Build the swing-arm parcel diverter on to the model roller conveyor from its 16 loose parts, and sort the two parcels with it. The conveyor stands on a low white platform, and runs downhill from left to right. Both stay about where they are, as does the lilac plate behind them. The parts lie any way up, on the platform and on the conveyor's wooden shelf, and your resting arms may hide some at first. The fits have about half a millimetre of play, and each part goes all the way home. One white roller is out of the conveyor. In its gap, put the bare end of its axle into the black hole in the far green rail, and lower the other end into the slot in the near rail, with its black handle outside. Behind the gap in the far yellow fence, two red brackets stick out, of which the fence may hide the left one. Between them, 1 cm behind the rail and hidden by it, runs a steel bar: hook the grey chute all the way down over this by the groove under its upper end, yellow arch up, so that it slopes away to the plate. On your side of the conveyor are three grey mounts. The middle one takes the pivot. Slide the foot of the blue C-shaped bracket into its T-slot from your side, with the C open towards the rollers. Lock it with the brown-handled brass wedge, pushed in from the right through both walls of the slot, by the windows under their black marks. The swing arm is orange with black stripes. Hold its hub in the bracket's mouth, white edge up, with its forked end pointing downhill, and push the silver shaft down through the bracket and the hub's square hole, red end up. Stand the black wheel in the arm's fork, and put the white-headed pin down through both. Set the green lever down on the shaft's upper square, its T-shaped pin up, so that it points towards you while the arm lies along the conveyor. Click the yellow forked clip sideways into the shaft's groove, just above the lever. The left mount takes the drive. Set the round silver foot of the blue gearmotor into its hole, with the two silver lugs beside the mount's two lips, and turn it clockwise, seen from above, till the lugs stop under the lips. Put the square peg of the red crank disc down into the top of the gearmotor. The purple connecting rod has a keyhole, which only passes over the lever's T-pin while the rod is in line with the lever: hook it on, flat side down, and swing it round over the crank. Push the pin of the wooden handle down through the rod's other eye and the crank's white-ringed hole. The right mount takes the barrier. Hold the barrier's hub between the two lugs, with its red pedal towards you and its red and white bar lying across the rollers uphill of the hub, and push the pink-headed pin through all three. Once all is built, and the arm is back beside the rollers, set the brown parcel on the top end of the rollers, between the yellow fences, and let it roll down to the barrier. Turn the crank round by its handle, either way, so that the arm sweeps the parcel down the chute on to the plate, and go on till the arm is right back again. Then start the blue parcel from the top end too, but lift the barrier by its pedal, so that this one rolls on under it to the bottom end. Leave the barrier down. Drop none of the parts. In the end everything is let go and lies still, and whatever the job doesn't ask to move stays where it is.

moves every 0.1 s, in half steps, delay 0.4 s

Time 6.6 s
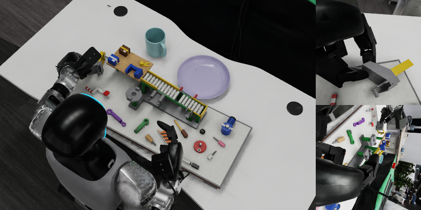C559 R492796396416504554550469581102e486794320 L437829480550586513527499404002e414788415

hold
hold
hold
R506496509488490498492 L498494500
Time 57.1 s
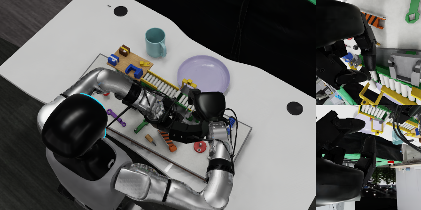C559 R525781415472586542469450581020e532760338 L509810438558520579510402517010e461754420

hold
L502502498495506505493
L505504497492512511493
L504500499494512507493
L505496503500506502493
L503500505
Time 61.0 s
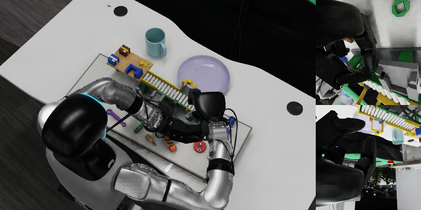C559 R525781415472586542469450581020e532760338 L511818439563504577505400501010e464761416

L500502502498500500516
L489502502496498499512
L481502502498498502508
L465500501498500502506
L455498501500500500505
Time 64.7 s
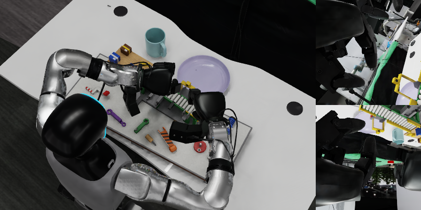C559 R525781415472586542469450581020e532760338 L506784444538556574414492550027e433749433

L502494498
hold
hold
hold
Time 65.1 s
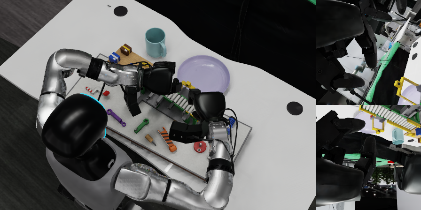C559 R525781415472586542469450581020e532760338 L507782443539555574414494550027e433749433

L504496501489492492505
L507492504479482485505
L507492504470476479506
L507494504470474479506
L507494504470474479507
L507496504470474479507
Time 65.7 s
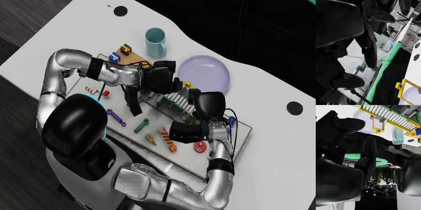C559 R525781415472586542469450581020e532760338 L508781443538557573411500546027e434750433

L507498506470474479507
L507498506470472479507
L505500503470472479507
L505500505470472479506
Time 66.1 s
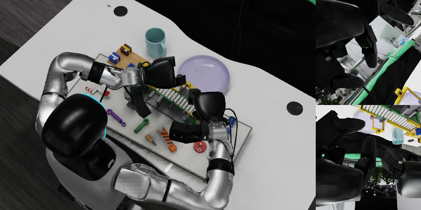C559 R525781415472586542469450581020e532760338 L509780443534566567406519530029e435755433

L504502503472472480507
L504502503472472480507
L501502504472470480507
L501502504471472482507
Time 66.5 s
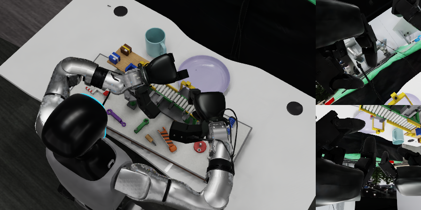C559 R525781415472586542469450581020e532760338 L511781444532574559406534508031e437759432

L501500504471470482507
L499500504471470482507
L490504510484470499507
L480508516497472516506
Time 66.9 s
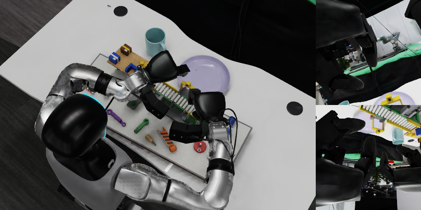C559 R525781415472586542469450581020e532760338 L512781443532581550412544485033e441764430

L464516525504472528507
L451526530506474530506
L439530538506474530506
L436530540504474529505
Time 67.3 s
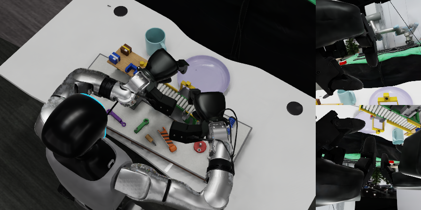C559 R525781415472586542469450581020e532760338 L511781444527586544417544465035e444766429

L458520526504484519505
L457522528506484520505
L448526534505480524505
L457518530506484520505
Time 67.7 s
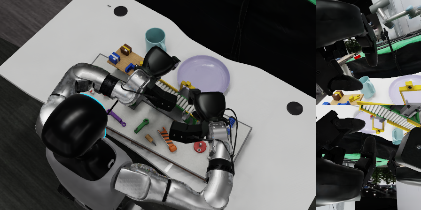C559 R525781415472586542469450581020e532760338 L501786451501588547419528449037e444761430

L459520528504484519505e492508500
L459524530504482521505e494512499
L465518529506484518505
L470518524506484518505
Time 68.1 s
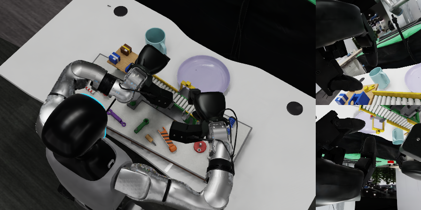C559 R525781415472586542469450581020e532760338 L493790456485588546422518440037e442760431

L474522519504486519505
L476520517505486517500
L483514515505488513500
L488514510505490513500
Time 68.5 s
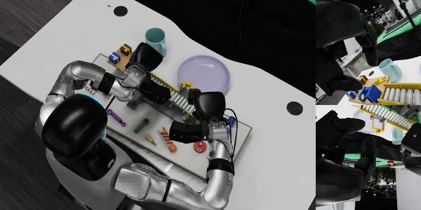C559 R525781415472586542469450581020e532760338 L487794460471586543428510432037e442761431

L490514508503490513500
L490514508503488513500
L490514510503488513500
L492514511505488513500e514520491
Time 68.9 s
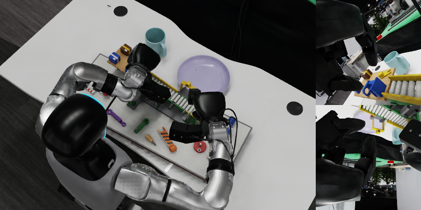C559 R525781415472586542469450581020e532760338 L484798462461583540433504426037e444761430

L492510511506492511500e508518491
L496500509509498508500
L499496506507502506500
L499498504505504505500
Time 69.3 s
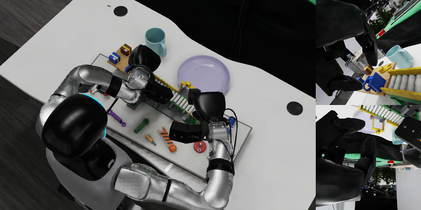C559 R525781415472586542469450581020e532760338 L483801462453581535439499421037e447763429

L499498504505504503500
L499498504505504503500
hold
hold
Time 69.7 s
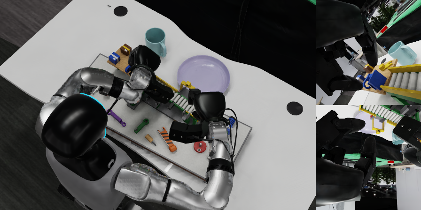C559 R525781415472586542469450581020e532760338 L482801463450579535441498420038e448764428

hold
hold
hold
L502510498506502509500
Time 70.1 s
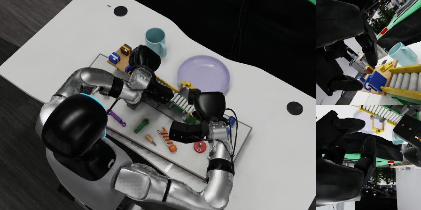C559 R525781415472586542469450581020e532760338 L482801463450578537440499420038e448764428

L507518495514502519500
L507520497519502526500
L500518502521502527500
L492516507516500522500
L492516507513500517500
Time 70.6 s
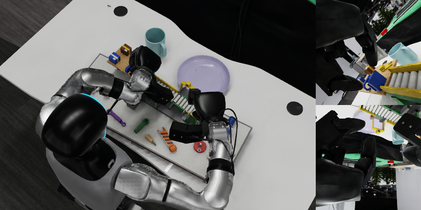C559 R525781415472586542469450581020e532760338 L483802462447574541438499422038e449765427

L494512507510500512500
L494510507507500506500
L490508508
L492506507
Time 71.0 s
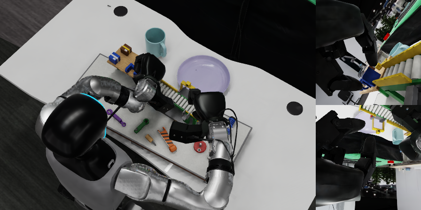C559 R525781415472586542469450581020e532760338 L483806462439563548437498423038e453769423

L497504504500500500493
L500502502500500500493
L498502502500498500463
L498502502500498502465
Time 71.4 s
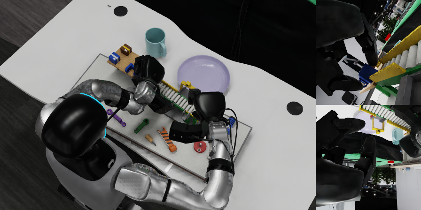C559 R525781415472586542469450581020e532760338 L482808463437559550437499423038e453771422

L498502502500498502476
L498502500500498500477
L498502498500498500477
hold
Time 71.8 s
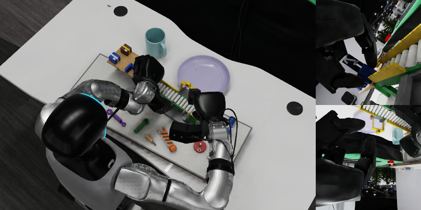C559 R525781415472586542469450581020e532760338 L482808464438559551436499423027e453771422

hold
hold
hold
R493496503499486506500 L498494500
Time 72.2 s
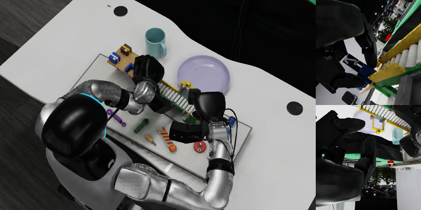C559 R525781415472586542469450581020e532760339 L482808464437559551437499423027e453771422

R487492505499472512500 L498486500
R473482511498462518500 L502466500
R463480513496460520500 L504448501
R452472516496460520506 L506454499496518499490
R447468518495460522506 L507472495489534502490
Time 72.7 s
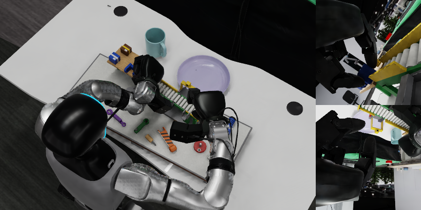C559 R524780416467585541465449578020e533761341 L481808463436559549438497422027e453770423

R443468519495460522508 L508482489485544501490
R439468520495460522508 L520480484486550497490
R439478518496460520509 L523476478488550491490
R439488518496460520508 L523474476488550489490
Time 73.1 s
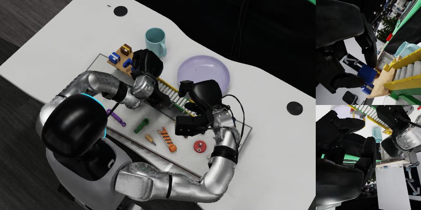C559 R516775420449581529452445569021e532763352 L480801464438560550434494425027e449763427

R444506513496462518507 L523474470487548483490
R447518507497464516506 L521476468486548481490
R469516502498478510505 L522476464487546477490
R488506499499490504505 L522472462489546475490
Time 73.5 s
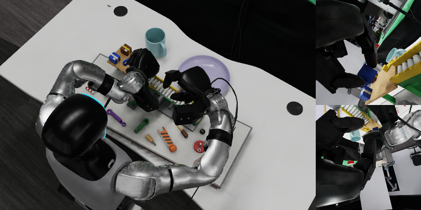C559 R504770424434574513444440556025e529765364 L480799462453565560417489446027e439759432

R498500498500498500505 L523470458492544472490
R494500499500496498505 L522470455492542468490
R494500499 L522468454493540466490
R492500498 L522466455493540464490
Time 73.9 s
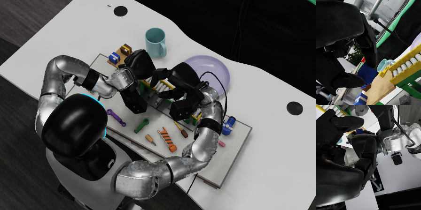C559 R498772425427569502441436549026e525767372 L480797458474574563405493469027e428757433

R494500499 L522464454496538460490
R496498499 L520466453498536461490
L520464451500536459490
L519462451501534457490
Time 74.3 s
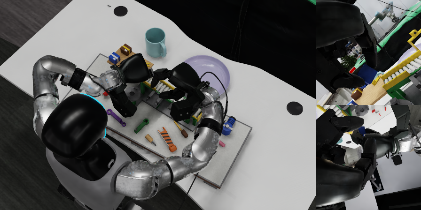C559 R498772425428569502440436548026e525767372 L481794452500579561401508490027e419757432

L517462450503532456490
L514462452505530456490
L514462452507530457490
L514462452509530455490
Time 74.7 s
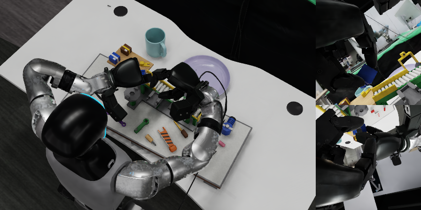C559 R498772425428569501440436548027e525767372 L483792445528577557404528509027e412758430

L512462451511528455490e486528487
L509464455511526455490
L511462457516526454490
L510462461515526456490
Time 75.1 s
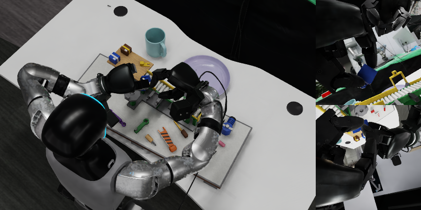C559 R498772425428569501440436548027e525767372 L485788437553567551416549524027e409761428

L506472471512518470490
L503476474512516472490
L503478476512516472490
L503480476510516473490
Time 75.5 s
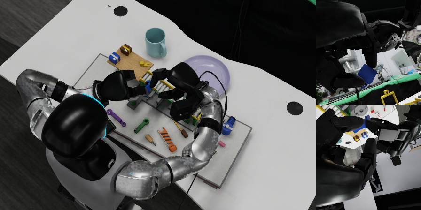C559 R498772425428569501440436548027e525767372 L486785431574549546434565538027e407765427

L502484482506512483490
L500484482508512481490
L500484480511516476490
L500484480514518474490
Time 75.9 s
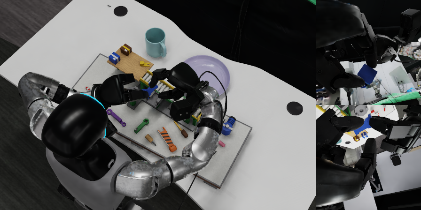C559 R498772425428569501440436548027e525767372 L487783428584535542447570547027e408768426

L500486482516522473490
L499486484519526469490
L499488487513518478490
L499488494507510487490
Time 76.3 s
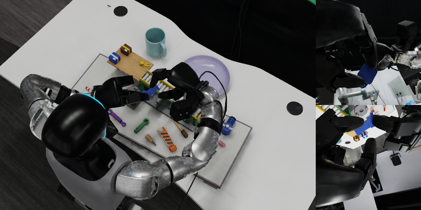C559 R498772425428569501440436548027e525767372 L487782425590524537458572555027e410770426

L499486496502504492490
L499486496501502494490
L499486494501502494490
L499486494501502494490
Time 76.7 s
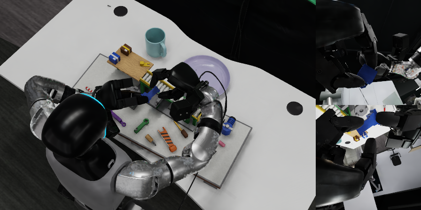C559 R498772425428569501440436548027e525767372 L488782424595512530471571564027e412772426

L499490496
L498494498
hold
hold
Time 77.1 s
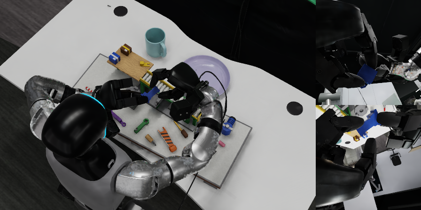C559 R498772425428569501440436548027e525767372 L488781424595510529473571565027e412772426

hold
hold
R498506502507498508500
R496512501514494513500
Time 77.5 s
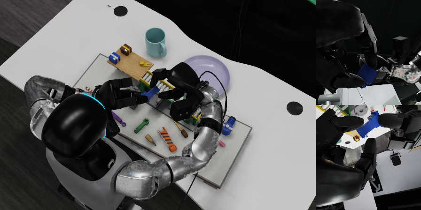C559 R498772425428569501440436548027e524767373 L487780423595509529474572565027e412772426

R498518502519494516500
R506514499514498509500
R509508498507502504500
R507504497
R502504498
R502506498
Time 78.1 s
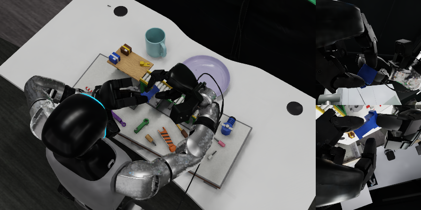C559 R496774425422563503443428539027e521769376 L487780423595509529474572565027e412772426

R502508498
R500506498
hold
hold
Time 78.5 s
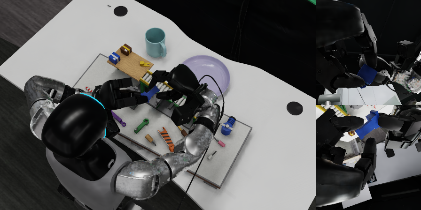C559 R497774425422563505443427538027e520770377 L487780423595509529474572565027e412772426

hold
hold
hold
hold
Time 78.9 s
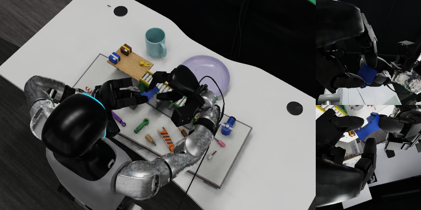C559 R497774425422563505444427539027e520770377 L487780423595509529474572565027e412772426

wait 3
R500500500487504505482 L498498500487504503490
R500502500476508509482 L498498498476510509490
R498502500469510512500 L498496498465512513490
R494500501468510514506 L501494496465512513490
R496498501467510513520 L499494496463512513490
R496496501466510515517 L499494496463514513490e489498496
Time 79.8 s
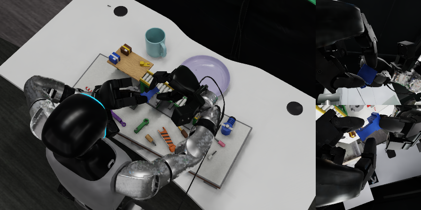C559 R498775424421561503446429545017e522770375 L487780423596512526474574562027e411771426

R496496501479508512514 L501496496476510507490e493504494
R498494502492504507510 L502494498489504502490
R498494502500502502508 L504496503
R502494502502502502506
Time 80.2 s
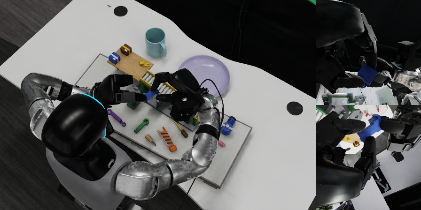C559 R497776424417556496454437563021e525771369 L486780423596525515471583547027e410769426

R502492502504500503505
R502494502502500502505
R502494500502500500505
R502494500502500500505
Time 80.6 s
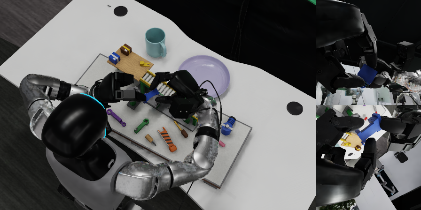C559 R497776424416554495457439566026e526771368 L486779422596526513471585544027e409769426

R500496500502500500505
hold
hold
hold
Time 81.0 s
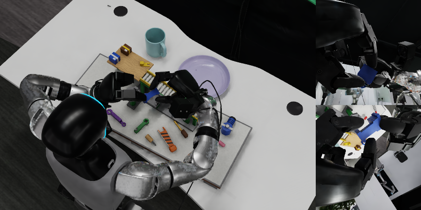C559 R497776424416554495457439566026e526771368 L487779422596526513471585544027e409769426

R498500502493500492500
R496502501487500483500
R492510500488500481500
R486518499489500485500
R488516499492500490500
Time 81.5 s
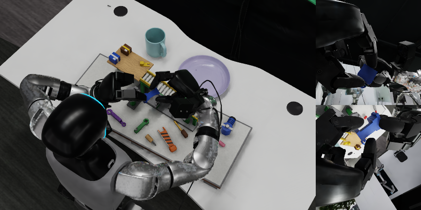C559 R497775424416554495457439566027e526770368 L487779422596526513471585543027e409769426

R490514500495502493500
R490512500
R492510500498500498493
R498510500498500500493
